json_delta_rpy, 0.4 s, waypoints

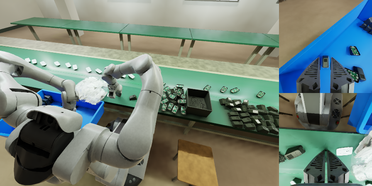R 522 108 17, 34 5 -94, -15 99 0, 3. L 93 345 -31, -37 27 -89, 59 81 0, 46. Camera -82 -273 751, 67 21 -71, 30 -95 1

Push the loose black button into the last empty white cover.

{"right": {"position": {"x": 0.9, "y": -0.2, "z": 21.8}, "grip": 0.00}, "left": {"position": {"x": 0.2, "y": -0.2, "z": 0.3}, "rotation": {"roll": -0.1, "pitch": 0.0, "yaw": 0.1}}}
